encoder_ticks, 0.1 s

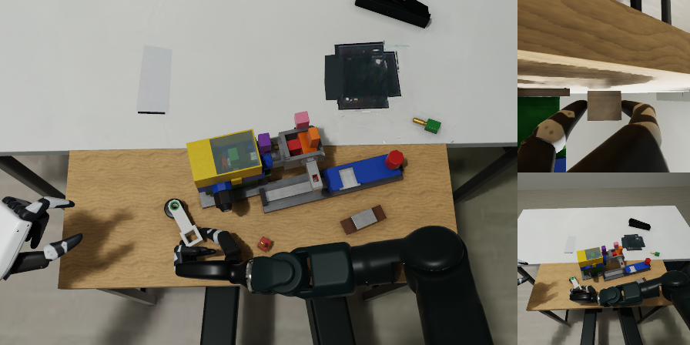R joints -62 -13 93 1 -118 -1 5, 357 166 22, 73 49 -48, -55 83 1, 31, tips 8 70 188, 24 122 187, 7 87 132, -14 98 127, -34 112 121. L joints -8 93 -41 -22 -8 -20 47, 340 312 239, 36 -90 -27, 85 19 50, 41, tips 10 96 186, 0 142 196, 15 94 146, 37 102 140, 57 114 131. Camera 180 39 1017, 29 0 -96, 1 -100 0
1337,1904,3102,2062,710,2035,2101,31,8,70,188,24,122,187,7,87,132,-14,98,127,-34,112,121,1955,3100,1581,1794,1960,1823,2585,41,10,96,186,0,142,196,15,94,146,37,102,140,57,114,131

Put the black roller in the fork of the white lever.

1341,1903,3106,2066,702,2041,2095,0,8,70,188,24,121,186,7,87,132,-14,98,127,-34,112,121,2018,3089,1577,1801,1988,1812,2680,47,10,97,186,0,141,196,15,94,146,37,102,140,57,114,131
